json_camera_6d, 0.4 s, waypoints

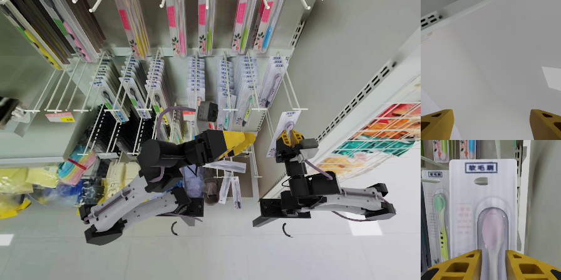R 248 -20 612, -11 -96 25, 99 -10 5, 18. L 69 -5 390, 84 -27 -47, -49 0 -87, 61. Camera 1382, 0 -49 -87
{"right": {"position": [0.248, -0.020, 0.612], "rotation": [0.020, -0.256, -0.966, 0.994, -0.098, 0.047], "gripper": 0.018}, "left": {"position": [0.069, -0.005, 0.390], "rotation": [-0.233, -0.964, 0.127, -0.491, 0.004, -0.871], "gripper": 0.061}}

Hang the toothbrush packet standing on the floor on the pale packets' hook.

{"right": {"position": [0.260, -0.027, 0.607], "rotation": [0.070, -0.234, -0.970, 0.992, -0.089, 0.093], "gripper": 0.003}, "left": {"position": [0.077, -0.008, 0.394], "rotation": [-0.223, -0.967, 0.126, -0.483, -0.003, -0.876], "gripper": 0.060}}
